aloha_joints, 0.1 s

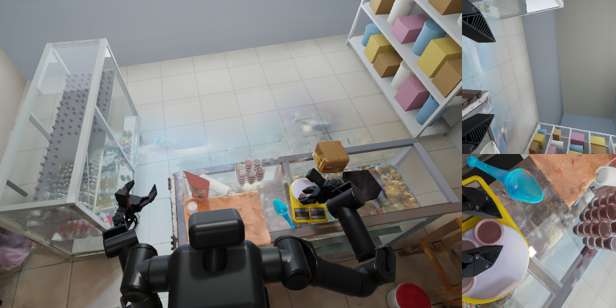R joints 23 -62 -22 -114 -15 42 61, 384 -412 67, 31 39 -87, 78 -63 0, 43. L joints 13 7 27 -128 5 35 -39, 480 337 138, 93 -26 -27, -27 -96 0, 103. Camera -176 -46 1328, 55 -2 -84, -6 -100 -1
[0.233, 0.119, 0.476, -2.231, 0.091, 0.606, -0.677, 1.00, 0.399, -1.076, -0.386, -1.989, -0.269, 0.733, 1.071, 0.42]

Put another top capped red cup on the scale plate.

[0.233, 0.119, 0.476, -2.231, 0.091, 0.606, -0.677, 1.00, 0.392, -1.077, -0.376, -1.974, -0.268, 0.724, 1.069, 0.38]
